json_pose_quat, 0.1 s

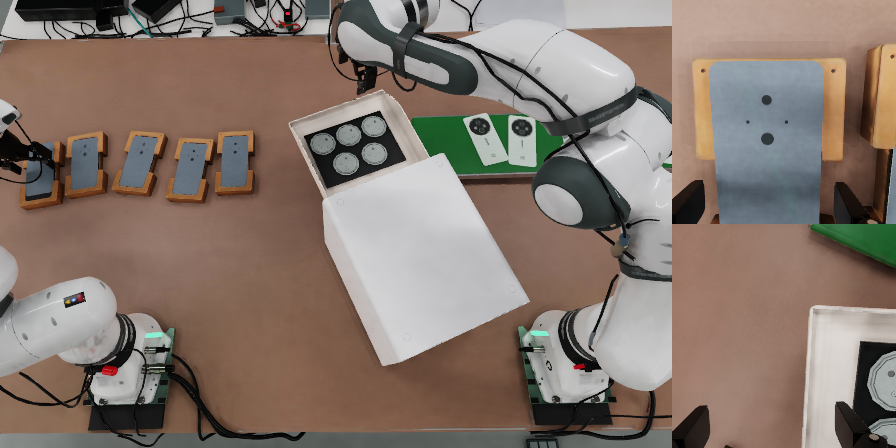R 579 -24 278, 6 10 -99, -89 -44 -10, 89. L 479 876 40, -1 0 -100, 18 -98 0, 89. Camera -76 3 1047, 35 2 -94, -1 -100 -2
{"right": {"position": [0.579, -0.024, 0.278], "rotation": [0.057, -0.848, 0.528, 0.000], "gripper": 0.089}, "left": {"position": [0.479, 0.876, 0.040], "rotation": [0.001, -0.996, -0.092, 0.007], "gripper": 0.089}}

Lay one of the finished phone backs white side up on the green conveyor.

{"right": {"position": [0.560, -0.005, 0.306], "rotation": [0.206, -0.873, 0.442, 0.002]}, "left": {"position": [0.482, 0.878, 0.037], "rotation": [0.002, -0.995, -0.095, 0.001]}}
